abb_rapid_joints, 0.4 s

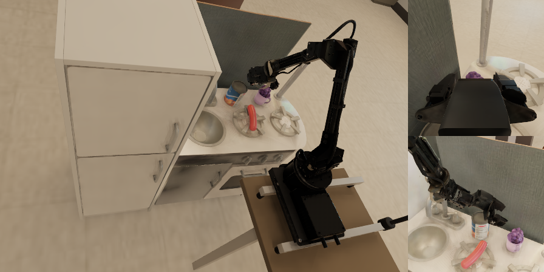R joints 10 37 20 -88 57 143, 386 -75 153, 40 -79 -46, -89 -45 0, 51. Camera -195 502 700, 49 -39 -78, -21 -92 32
MoveAbsJ [9.5,37.2,20.3,-88.0,57.0,143.1], vmax, fine, tool0;
g_MoveTo 50.6;

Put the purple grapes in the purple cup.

MoveAbsJ [9.6,36.8,20.6,-87.8,57.1,143.0], vmax, fine, tool0;
g_MoveTo 51.2;
